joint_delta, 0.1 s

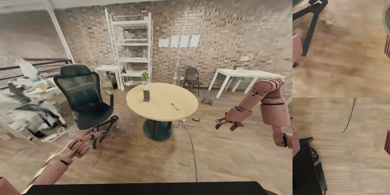R joints -70 37 126 -111 67 143 27, 413 -529 138, 10 -2 -100, -16 -99 0, 81. L joints -82 -98 95 -100 20 43 -26, 589 444 -106, 76 1 -65, 0 -100 -2, 81. Torso joints 0. Base. Camera 54 1 611, 86 -1 -52, -1 -100 0

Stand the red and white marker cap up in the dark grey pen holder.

B510498509
